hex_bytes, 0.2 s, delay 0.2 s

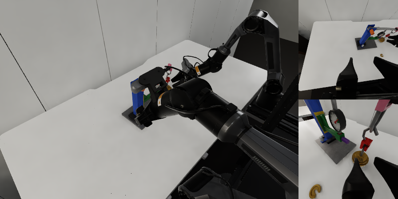R 132 607 757, -86 51 -1, -1 0 100, 42. L -3 395 362, -40 76 51, 76 -3 65, 62. Camera 686, 0 69 72, 100 0 0

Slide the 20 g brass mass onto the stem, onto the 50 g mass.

7F28056AF7ED7DF805950800800800800800800618
